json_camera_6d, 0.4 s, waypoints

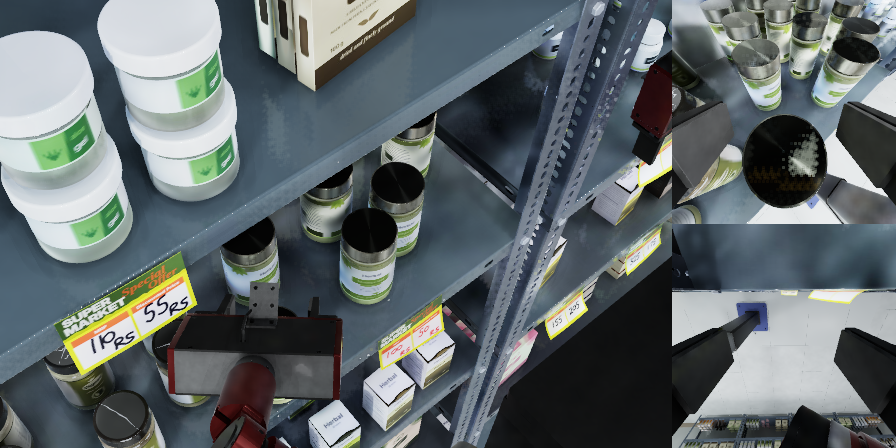R 412 -112 1033, 2 58 82, 78 -52 35, 78. L -67 91 862, 3 -27 96, 100 3 -2, 78. Camera 888, 0 -58 -81
{"right": {"position": [0.412, -0.112, 1.033], "rotation": [-0.627, -0.631, 0.457, 0.779, -0.521, 0.350], "gripper": 0.078}, "left": {"position": [-0.067, 0.091, 0.862], "rotation": [0.024, -0.963, -0.268, 0.999, 0.031, -0.023], "gripper": 0.078}}

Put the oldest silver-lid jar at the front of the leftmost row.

{"right": {"position": [0.412, -0.112, 1.033], "rotation": [-0.627, -0.631, 0.457, 0.779, -0.521, 0.350], "gripper": 0.078}, "left": {"position": [-0.068, 0.111, 0.875], "rotation": [0.026, -0.966, -0.258, 0.999, 0.033, -0.022], "gripper": 0.078}}
